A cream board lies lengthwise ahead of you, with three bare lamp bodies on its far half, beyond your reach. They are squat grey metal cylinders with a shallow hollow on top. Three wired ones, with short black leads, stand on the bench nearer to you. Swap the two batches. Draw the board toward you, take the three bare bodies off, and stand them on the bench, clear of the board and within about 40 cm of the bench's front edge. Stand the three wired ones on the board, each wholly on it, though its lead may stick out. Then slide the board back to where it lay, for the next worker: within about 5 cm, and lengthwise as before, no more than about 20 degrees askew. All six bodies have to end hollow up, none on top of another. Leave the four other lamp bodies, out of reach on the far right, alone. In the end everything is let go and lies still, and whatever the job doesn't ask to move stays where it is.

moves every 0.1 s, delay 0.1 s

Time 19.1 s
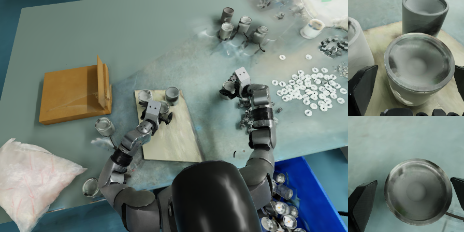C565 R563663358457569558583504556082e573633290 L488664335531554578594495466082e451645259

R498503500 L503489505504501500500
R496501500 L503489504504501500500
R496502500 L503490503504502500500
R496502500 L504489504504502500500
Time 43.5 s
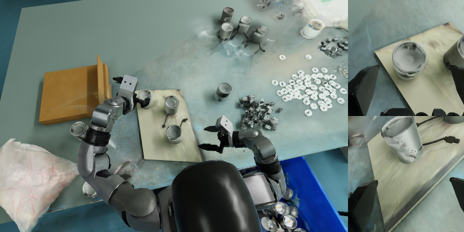C565 R532657298414550513534535587080e582649257 L467645340528569567593498463080e445622267

R500503497 L494505499
R500503497 L494505498
R500503497 L494505498
R500503497 L495505498
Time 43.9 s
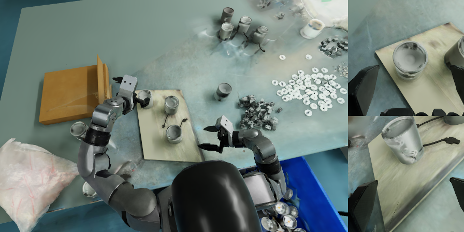C565 R532657298414550513533535587080e582649257 L467645340528569567593498463080e445622267

R500503497497500500500 L495505498
R500503497 L495505498
R500503496 L495505498
R500503497 L495505498
R500503497 L495505498
R500503497 L495505498
R500503497 L496504499
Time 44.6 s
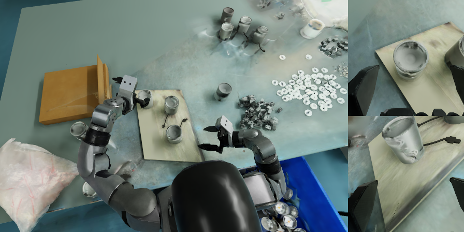C565 R532658298414550513533535587080e582649257 L467645340528569567593498464080e445622267

R500503497 L496504499
R500503497 L496504499
R500503497 L496503499
R500503497 L496504499
R500502498 L497503499
L497503499
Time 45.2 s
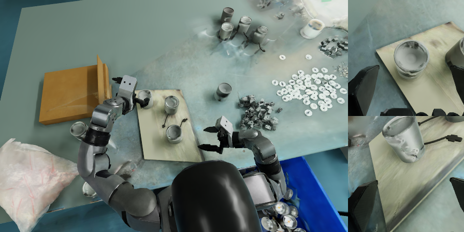C565 R532658298414550512533536587080e582649257 L466645340527569567593498464080e445622267

L497503499
L497503499
L497503499
L497503499
L498502499
L498502499
L502514507
L506526516
L508536523
L508540524
